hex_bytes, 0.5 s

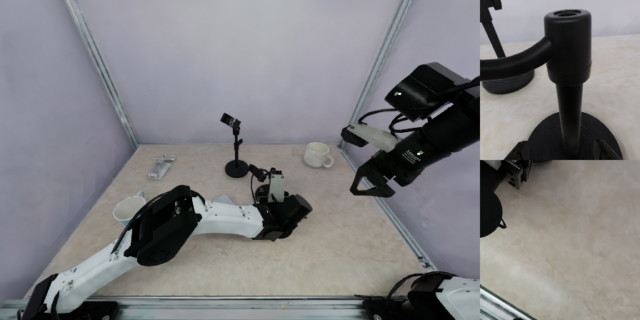R 283 289 278, -20 94 28, 81 0 58, 91. L 106 510 439, -4 25 97, 100 4 3, 51. Camera 575, 0 64 77, 100 0 0

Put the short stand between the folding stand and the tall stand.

80080080080080080001080080B88D7FA8027FD6EE
